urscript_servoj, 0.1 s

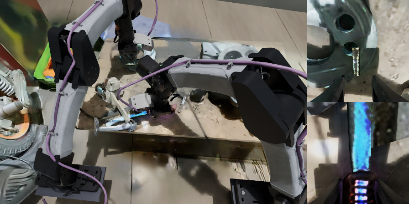R joints 51 127 91 -46 -13 -57, 249 62 14, -9 25 -96, 94 33 0, 37. L joints -16 148 143 -86 0 66, 471 173 70, -2 0 -100, -99 -14 2, 29. Camera -31 10 618, 47 8 -88, 9 -99 -4
servoj([0.8936, 2.2199, 1.5844, -0.7961, -0.2245, -0.9978]) # right
rq_move(151) # right
servoj([-0.2813, 2.5865, 2.4954, -1.4979, 0.0062, 1.1441]) # left
rq_move(171) # left

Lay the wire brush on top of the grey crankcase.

servoj([0.8977, 2.2436, 1.5865, -0.7917, -0.2133, -0.9844]) # right
rq_move(213) # right
servoj([-0.2770, 2.5765, 2.5287, -1.5348, 0.0083, 1.1303]) # left
rq_move(168) # left
